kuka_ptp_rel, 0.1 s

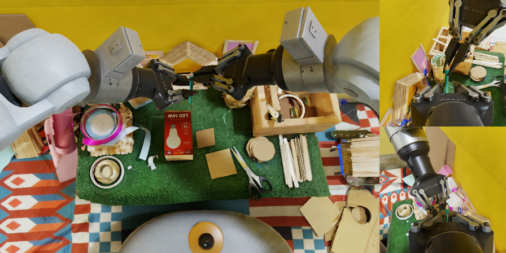R joints 13 43 -50 98 62 -38 -30, 528 26 293, 22 73 -64, 96 -28 0, 7. L joints -41 -43 89 -98 -79 25 26, 528 27 240, 21 -63 -74, -95 -31 0, 20. Camera 308 41 776, 25 -1 -97, -3 -100 0

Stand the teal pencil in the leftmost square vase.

R: GRIP(0.0)
L: PTP_REL {A1 0.00, A2 0.04, A3 -0.04, A4 -0.08, A5 -0.17, A6 0.09, A7 -0.17}
L: GRIP(0.0)
